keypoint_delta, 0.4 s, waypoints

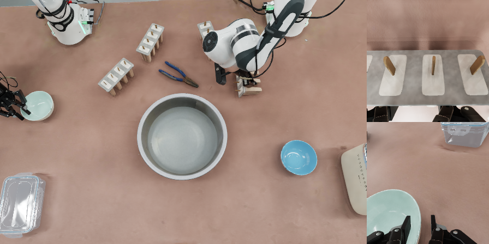R -704 996 378, 55 66 -51, -79 20 -58, 35. L 277 991 543, 59 81 6, -5 -4 100, 61. Camera 1042, -3 95 32, 100 3 0

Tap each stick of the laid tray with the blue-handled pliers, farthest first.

R506439499528498528464517484 L511508501482517451477511530
